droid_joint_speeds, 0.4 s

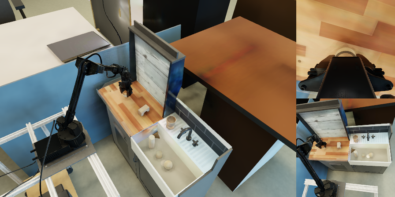R joints 28 41 -2 1 51 10, 345 181 131, 0 -1 -100, 31 -95 1, 41. Camera 11 -582 963, 37 58 -73, 85 -53 0

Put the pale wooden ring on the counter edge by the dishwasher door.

[0.31, -0.22, 0.62, 0.01, -0.41, -0.01, 0.38]
